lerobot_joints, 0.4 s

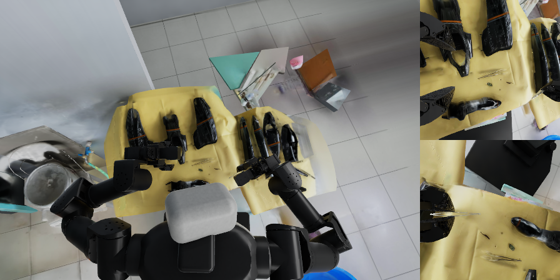R joints 1 -46 19 -127 34 5 83, 321 -165 45, 7 34 -94, 83 50 25, 7. L joints -30 52 -42 -147 -33 73 -87, 363 139 169, 22 -35 -91, -98 -2 -22, 66. Camera 69 -32 1204, 34 1 -94, 1 -100 0
{"right_j1.pos": 0.9, "right_j2.pos": -46.3, "right_j3.pos": 19.2, "right_j4.pos": -126.8, "right_j5.pos": 34.5, "right_j6.pos": 5.4, "right_j7.pos": 82.9, "right_grip.pos": 7, "left_j1.pos": -29.5, "left_j2.pos": 52.5, "left_j3.pos": -42.3, "left_j4.pos": -146.6, "left_j5.pos": -32.9, "left_j6.pos": 72.5, "left_j7.pos": -87.3, "left_grip.pos": 71}

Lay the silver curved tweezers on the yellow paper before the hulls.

{"right_j1.pos": 19.5, "right_j2.pos": -43.3, "right_j3.pos": -3.4, "right_j4.pos": -122.5, "right_j5.pos": 30.8, "right_j6.pos": 2.2, "right_j7.pos": 82.0, "right_grip.pos": 0, "left_j1.pos": -29.5, "left_j2.pos": 52.5, "left_j3.pos": -42.3, "left_j4.pos": -146.6, "left_j5.pos": -32.9, "left_j6.pos": 72.5, "left_j7.pos": -87.3, "left_grip.pos": 72}
